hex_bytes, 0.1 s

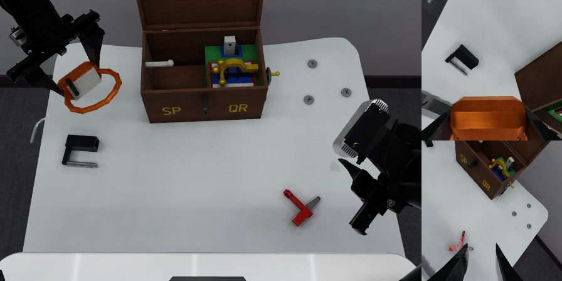R 195 456 195, -39 69 62, 62 -30 73, 30. L -233 528 370, 16 97 -16, 67 1 74, 72. Camera 691, 0 90 43, 100 0 0

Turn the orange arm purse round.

8127D680581280D7C3A867AB7D97F48017CF7F84CD
